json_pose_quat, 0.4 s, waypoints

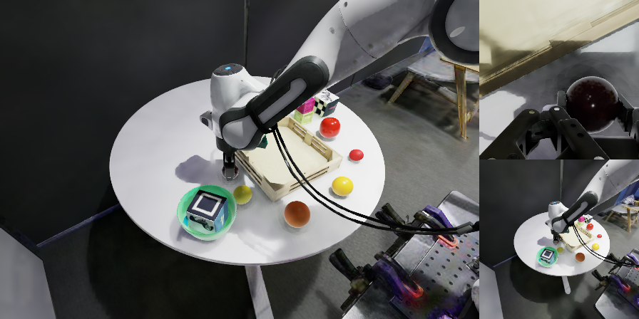R 670 178 22, 0 0 -100, -83 56 0, 53. Camera 217 494 622, 56 -44 -70, -61 -79 1
{"arm": {"position": [0.670, 0.178, 0.022], "rotation": [0.001, 0.468, -0.884, -0.001], "gripper": 0.053}}

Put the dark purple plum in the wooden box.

{"arm": {"position": [0.672, 0.160, 0.095], "rotation": [0.000, 0.483, -0.875, -0.001], "gripper": 0.013}}
